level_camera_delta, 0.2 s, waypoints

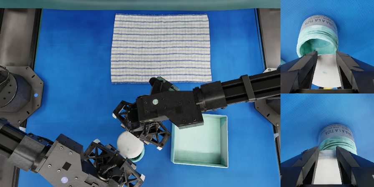R -12 567 15, -8 98 -16, 82 -2 -57, 21. L -63 558 -61, 8 99 12, -80 -1 59, 23. Camera 666, -1 98 22, 100 1 0

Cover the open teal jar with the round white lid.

R502483466496498505499 L519491510501496496501
